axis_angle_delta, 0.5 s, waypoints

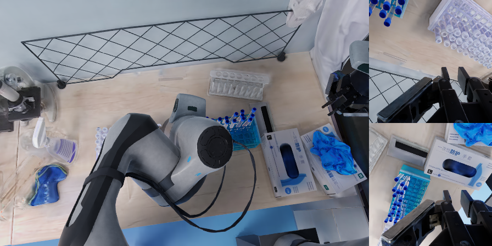R 390 -395 309, -10 23 -97, -92 -39 0, 22. L 414 53 258, 42 25 -87, -50 87 1, 20. Camera 171 30 979, 33 -4 -94, -14 -99 0

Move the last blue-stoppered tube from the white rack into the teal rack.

right position: 0.0 0.0 0.0; gripper: 2.1
left position: -4.6 19.2 7.1; rotation: -0.49 0.61 -0.63 2.8; gripper: 1.9
